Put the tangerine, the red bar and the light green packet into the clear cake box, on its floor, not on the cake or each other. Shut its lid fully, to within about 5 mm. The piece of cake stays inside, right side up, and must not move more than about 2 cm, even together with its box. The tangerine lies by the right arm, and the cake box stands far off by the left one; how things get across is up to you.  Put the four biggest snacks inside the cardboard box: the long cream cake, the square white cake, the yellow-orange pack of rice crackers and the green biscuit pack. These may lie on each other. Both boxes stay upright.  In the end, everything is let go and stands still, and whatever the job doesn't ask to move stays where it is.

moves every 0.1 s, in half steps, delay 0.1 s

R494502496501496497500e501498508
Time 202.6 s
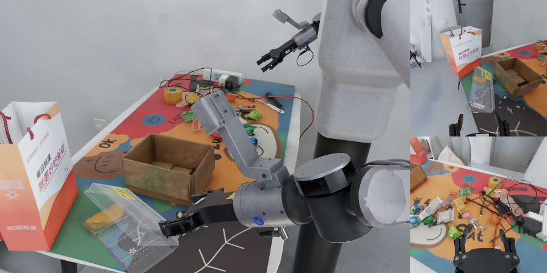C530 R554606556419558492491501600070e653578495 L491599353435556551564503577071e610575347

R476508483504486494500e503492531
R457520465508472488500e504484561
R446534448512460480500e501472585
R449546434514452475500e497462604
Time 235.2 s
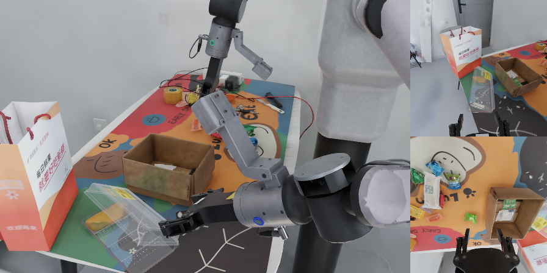C530 R502608463482598499465493406060e548514532 L491599353435556551564503577071e610575347

R611640667487520460500e591536598
R625616632483520461500e588532580
R597574581486516473500e564520550
R545532534494508490500e530508523
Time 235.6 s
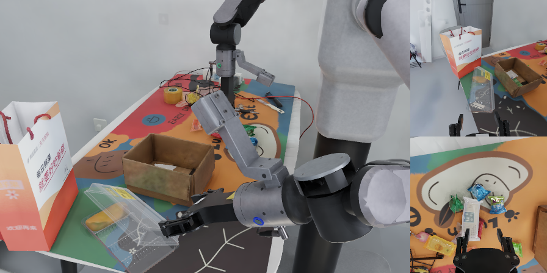C530 R521628488503600491454493411060e561519546 L491599353435556551564503577071e610575347

R512508508
hold
hold
hold
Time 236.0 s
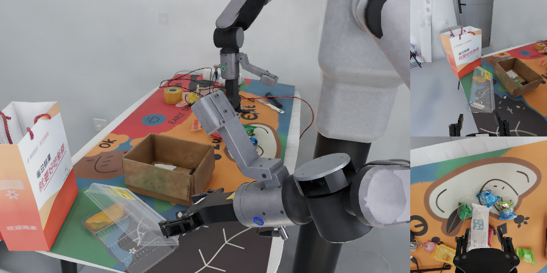C530 R524631490506599489452493412060e564520548 L491599353435556551564503577071e610575347

R501512502
R501524504
R502530506499498498500
R505530502
R503532501e500530500
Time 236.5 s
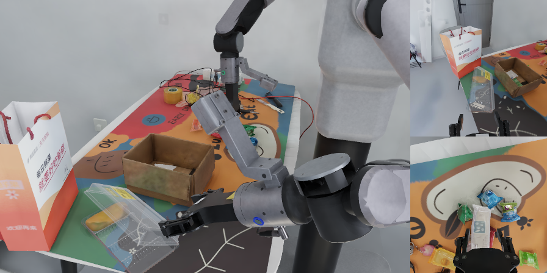C530 R524635491506599489453493412060e563522548 L491599353435556551564503577071e610575347

R504532499e500534500
R504532499
R504532499
R502522499
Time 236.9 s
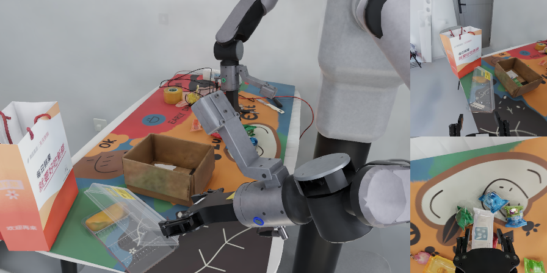C530 R525641491506599489453493412060e563527547 L491599353435556551564503577071e610575347

R502510499502500499494
R498502501500500500494
R498502501500500500487
R500502500500500500487
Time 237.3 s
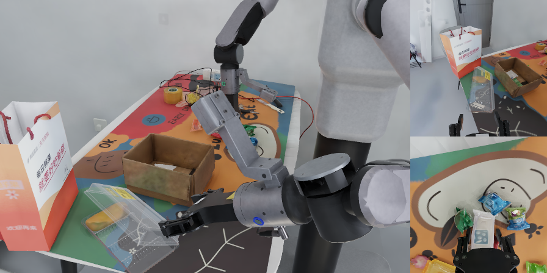C530 R525643491506599489453493412054e562528547 L491599353435556551564503577071e610575347

R501500502500500500487
R499500503500500500487
R500500500500500500487
R500500500500500500487
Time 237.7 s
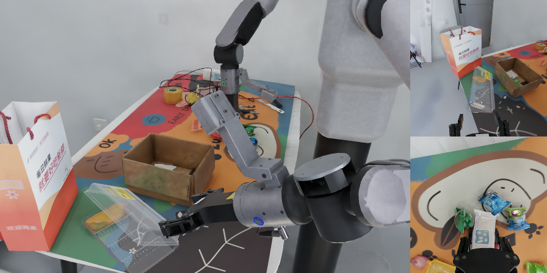C530 R525643491506599489453493412045e562528547 L491599353435556551564503577071e610575347

R498500501500500500487
R498500501500500500494
R498500501500500500494
R491488505500500500494
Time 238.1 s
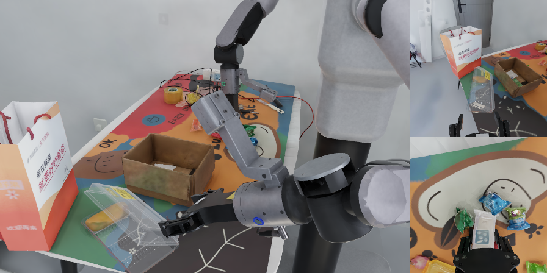C530 R525643491506599489453493412045e562528547 L491599353435556551564503577071e610575347

R483476511500500500504
R482442509
R489414504
R471412468500504506500
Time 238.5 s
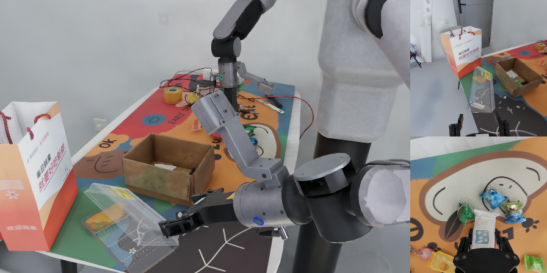C530 R524636492508599489453494412045e563525547 L491599353435556551564503577071e610575347

R449422438501508508500
R441426420501506508500
R441428418501504508500
R440428420501506508500
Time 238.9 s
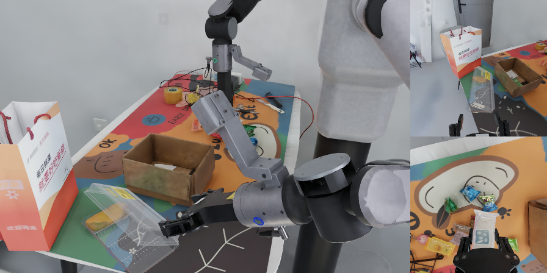C530 R514619478503599489448492415045e558518543 L491599353435556551564503577071e610575347

R440428420501506508500
R462454452500504506500
R485482482
Re498490494
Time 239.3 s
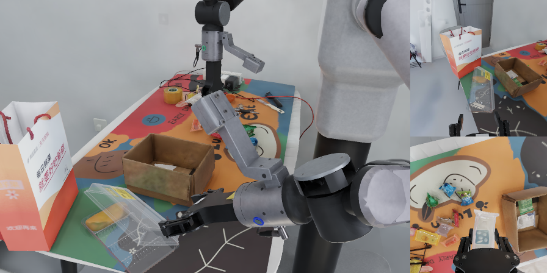C530 R507610469499599489446490417045e551514537 L491599353435556551564503577071e610575347

Re498490494
hold
hold
R488500490e491504493
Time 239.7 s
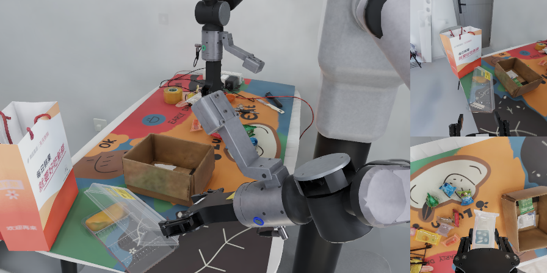C530 R507610469499599489445490417045e551514536 L491599353435556551564503577071e610575347

R455502466498506505500e473522474
R422504429494514507500e454546453
R405506397490522506500e441570430
R408510370484528502500e442586415
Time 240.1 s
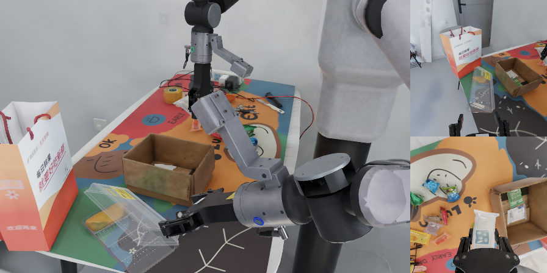C530 R495610460494599487440486421045e545519529 L491599353435556551564503577071e610575347

R425514360479530495500e452592407
R449518367477530490500e465588408
R473518390480528488500e480574424
R491516431488518490500e490548450
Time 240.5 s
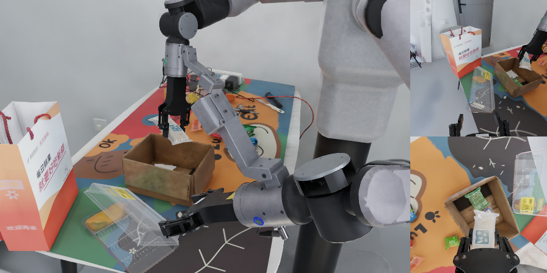C530 R480612433492596475423478440045e536535513 L491599353435556551564503577071e610575347

R501508468493506494500e498522477
R500504494
hold
hold
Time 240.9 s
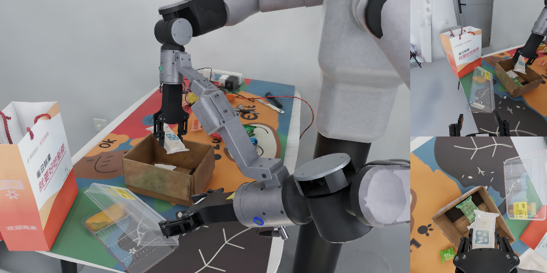C530 R480613429494596472420479443045e536540508 L491599353435556551564503577071e610575347

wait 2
R502512499
R502524499
R502532499
R502534499e498496494
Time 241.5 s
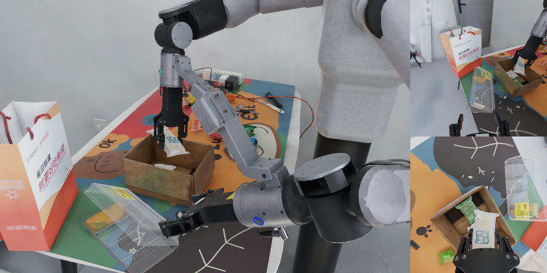C530 R480616429494596472421479443045e536541508 L491599353435556551564503577071e610575347

R500532500e495492493
R498530505
R499520503
R503524501
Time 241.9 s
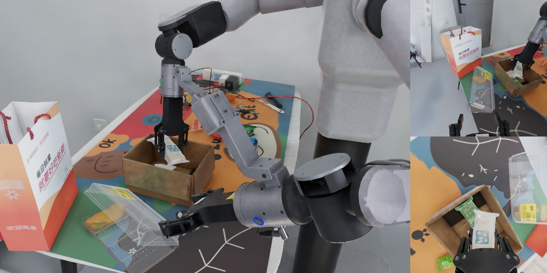C530 R480622429494596472421479443045e535541507 L491599353435556551564503577071e610575347

R500528500
R501534502
R502532499
R502532499e499506492
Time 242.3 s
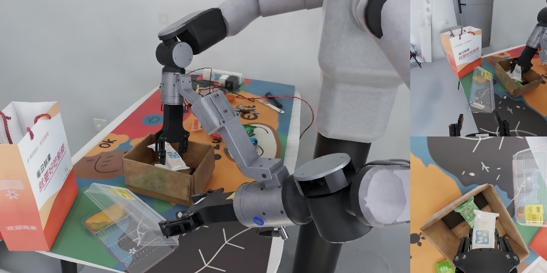C530 R480627429494596472421479443045e536543506 L491599353435556551564503577071e610575347

R502532499
R501524502
R501512502500500500514
R500504500500500500512
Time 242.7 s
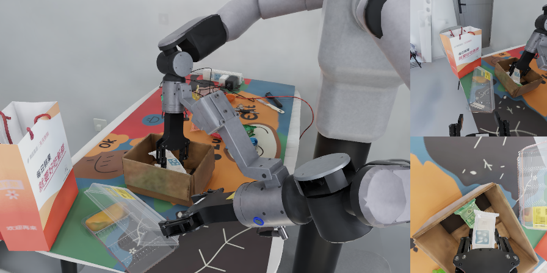C530 R480632429494596472421479443046e536545505 L491599353435556551564503577071e610575347

R500502500500500500508
hold
hold
hold
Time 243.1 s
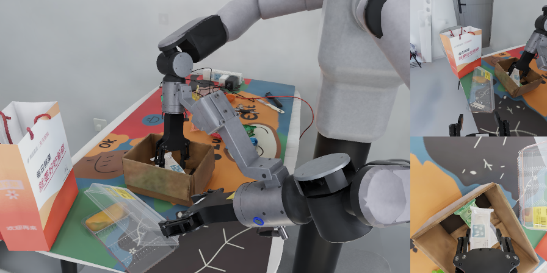C530 R480632429494596472421479443056e536544505 L491599353435556551564503577071e610575347

R501456502
R500410500
R492406501499502503506
R493430503501502502506
R511438539492512497505
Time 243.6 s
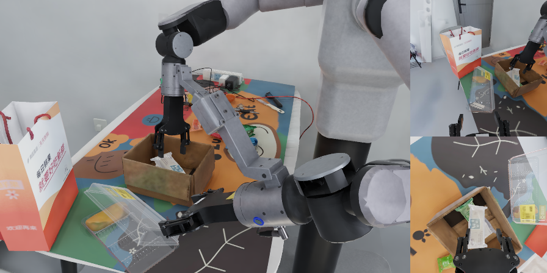C530 R481618429495596473420480443061e536538511 L491599353435556551564503577071e610575347

R521430571485524493500
R524428598482532492500e552462619
R527426594482532492500e560460612
R525426600485530493500
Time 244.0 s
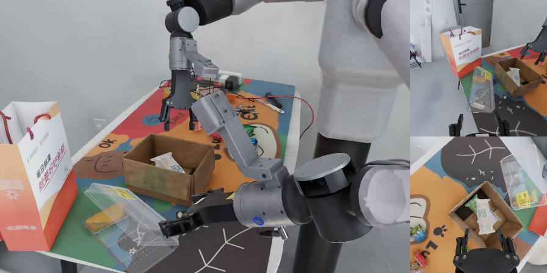C530 R486606441495593463411479459062e542534525 L491599353435556551564503577071e610575347

R526426595485532493500
R514454559490520495500
R504482522496506500500
R503496501
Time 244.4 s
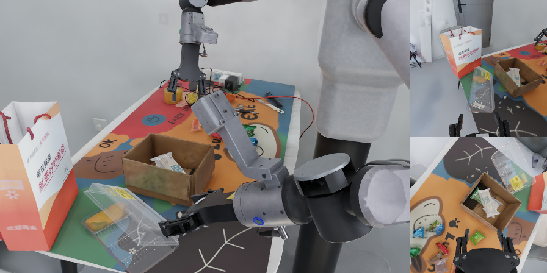C530 R489596455492590456405480476062e553530539 L491599353435556551564503577071e610575347

hold
hold
R500502506497506499500e507506506
R495514521490522495500e525522520
R492532546479544491500e554542539
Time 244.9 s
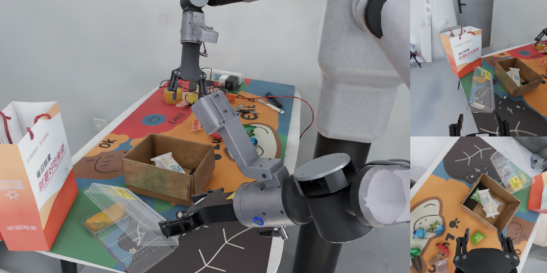C530 R489596456491589455404480480062e556532541 L491599353435556551564503577071e610575347

R493554584475564486500e582554552
R505576625480578480500e608558557
R524596664486586475500e628550556
R554610691498588473500e641534549
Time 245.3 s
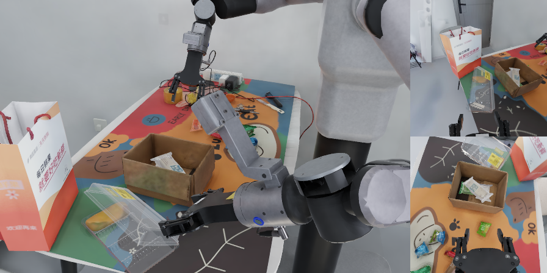C530 R488609479474583450407492536062e575541551 L491599353435556551564503577071e610575347

R586614709510586470500e641514538
R613602701516574470500e630494527
R624584678519560471500e610480518
R610560638519544476500e583476509
